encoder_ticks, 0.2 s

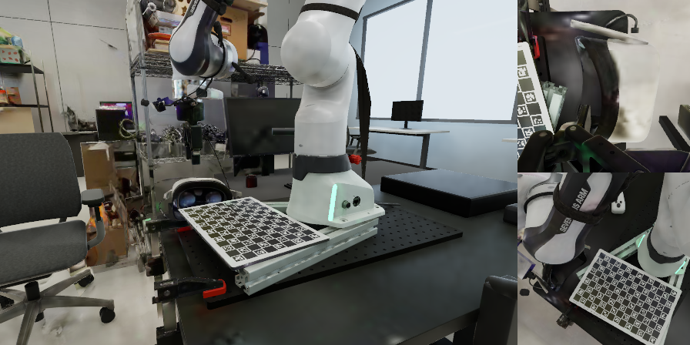R joints -50 -12 2 -164 0 152 130, 236 -270 136, 0 0 -100, 3 -100 0, 88. Camera 349 528 273, -36 -91 -21, -93 36 0
1475,1908,2066,185,2048,3780,3522,88

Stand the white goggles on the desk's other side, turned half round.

1452,2008,2060,187,2038,3874,3526,88
